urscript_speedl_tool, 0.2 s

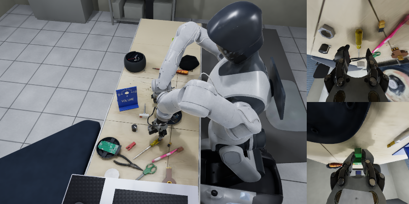R 39 1096 958, -4 93 38, -100 -1 -9, 21. L 25 1060 658, -21 96 -17, 64 0 -77, 46. Camera 1122, 1 76 65, 100 -1 0

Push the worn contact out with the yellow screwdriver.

speedl(in_tool([0.006, -0.001, 0.021, 0.00, 0.00, 0.00]), a=5) # right
rq_move(255) # right
speedl(in_tool([-0.002, 0.001, -0.001, 0.00, 0.00, 0.00]), a=5) # left
rq_move(159) # left
